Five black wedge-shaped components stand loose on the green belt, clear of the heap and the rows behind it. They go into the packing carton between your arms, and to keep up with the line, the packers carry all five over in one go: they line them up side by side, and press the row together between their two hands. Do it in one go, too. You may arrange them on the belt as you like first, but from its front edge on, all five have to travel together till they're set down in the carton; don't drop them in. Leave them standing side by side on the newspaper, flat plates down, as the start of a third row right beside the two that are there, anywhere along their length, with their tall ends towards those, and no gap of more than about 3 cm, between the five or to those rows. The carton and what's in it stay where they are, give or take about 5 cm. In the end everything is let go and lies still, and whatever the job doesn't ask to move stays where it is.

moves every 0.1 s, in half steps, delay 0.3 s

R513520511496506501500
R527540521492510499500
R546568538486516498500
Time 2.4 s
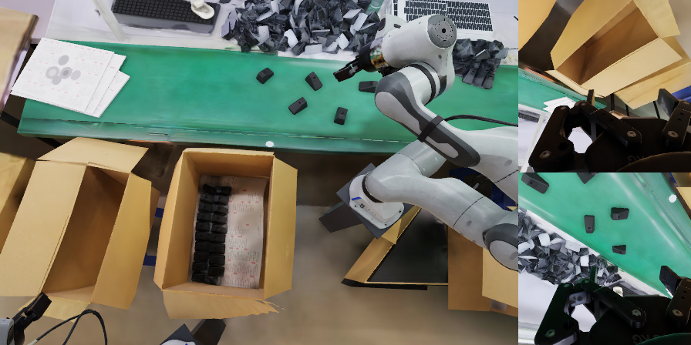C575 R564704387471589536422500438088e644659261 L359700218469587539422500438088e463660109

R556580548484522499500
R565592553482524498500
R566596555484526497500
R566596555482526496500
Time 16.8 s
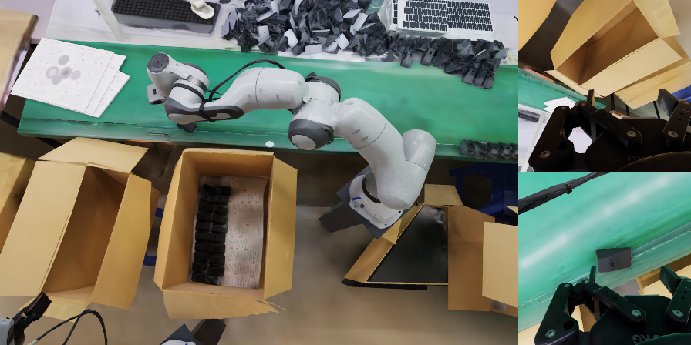C575 R430779382501600500584499446088e540684342 L359700218469587539422500438088e463660109

R613502503498528499500
R643510507499532502500
R641502506499530502500
R634500502499530502500
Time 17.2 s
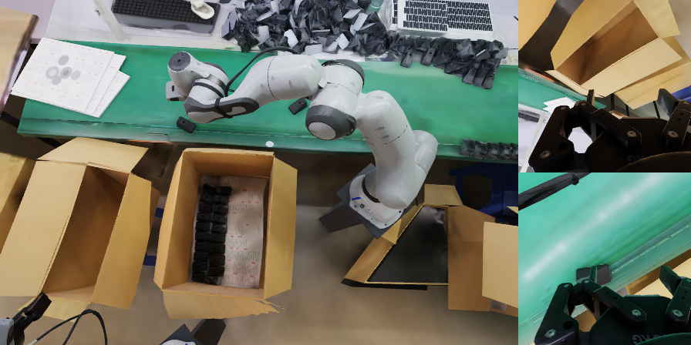C575 R449779383502600500574499432088e551666342 L359700218469587539422500438088e463660109

R632504503499532502500
R635504506501530503500
R635502504500530500500
R632502503499532502500
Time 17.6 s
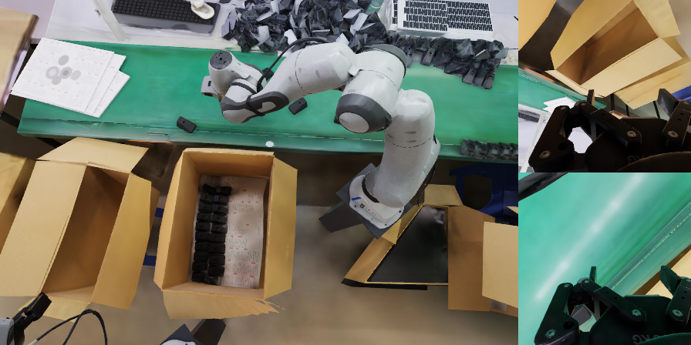C575 R479779385501600500555499417088e566650338 L359700218469587539422500438088e463660109

R632502507499530502500
R632502507501530503500
R631502505500530500500
R631502505500530500500
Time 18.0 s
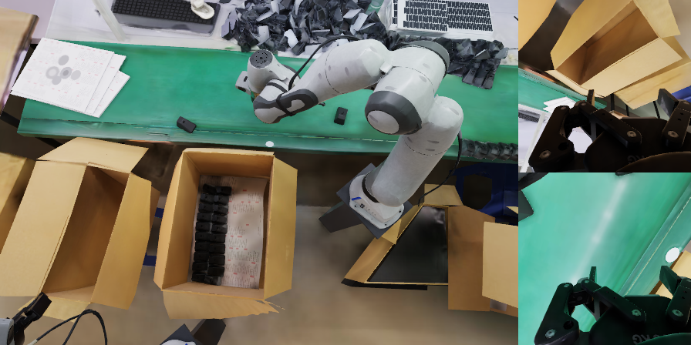C575 R508780387501600499534499406088e580641332 L359700218469587539422500438088e463660109

R632502509500532500500
R632502509502530501500
R632502507502530501500
R632502509502530501500
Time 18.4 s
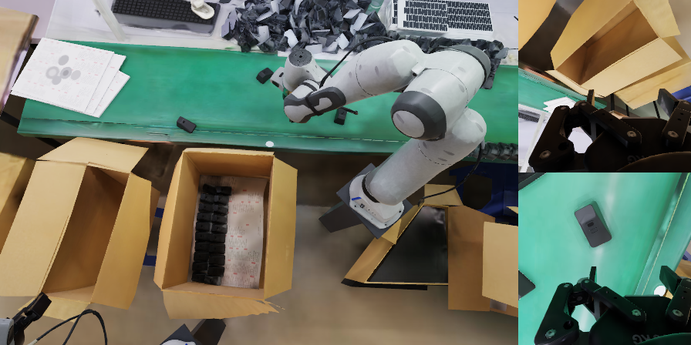C575 R537781389501600499510499401088e593635326 L359700218469587539422500438088e463660109

R634502510500530500500
R625502509500528500500
R618500511500526500500
R590500508502520501500
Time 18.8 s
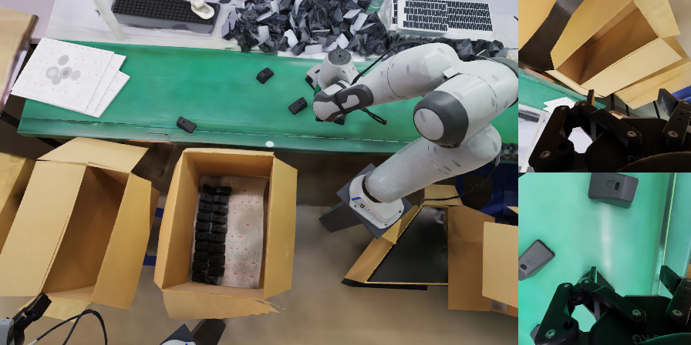C575 R566782390500600499486499401088e603633320 L359700218469587539422500438088e463660109

R569500508502514501500
R528500503500506500500
R508500502
R495498503
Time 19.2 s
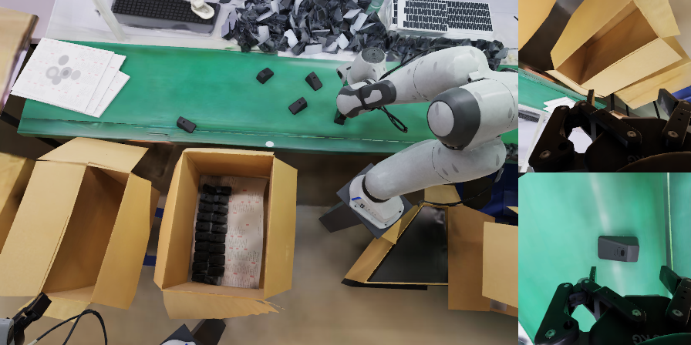C575 R586782392500600500470500405088e609632317 L359700218469587539422500438088e463660109

hold
hold
hold
R501520504
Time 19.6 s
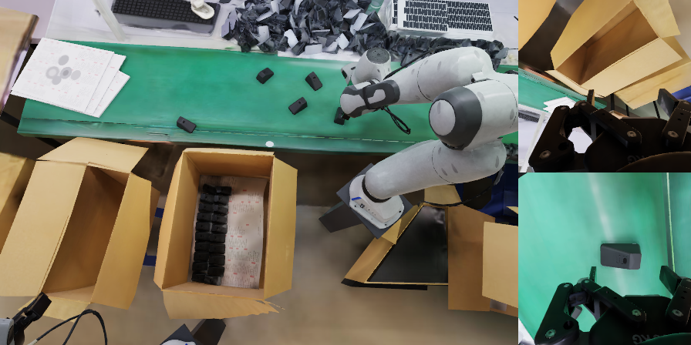C575 R587782392500600500470500405088e609633318 L359700218469587539422500438088e463660109

R501540504500502500500
R502558507
R502558507502502501500
R500548506
R499542504
R497532503
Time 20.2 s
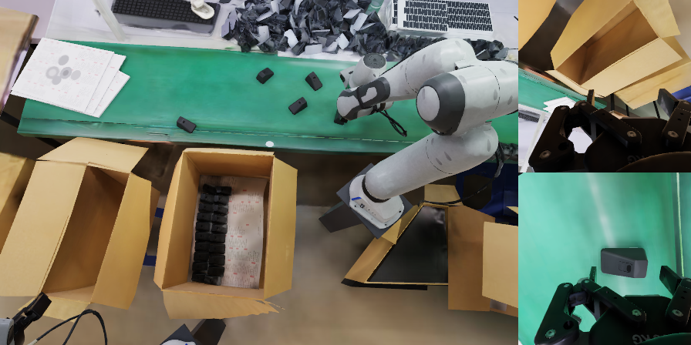C575 R587790392500600499468499405088e605634326 L359700218469587539422500438088e463660109

R499524502
R501510503
hold
hold
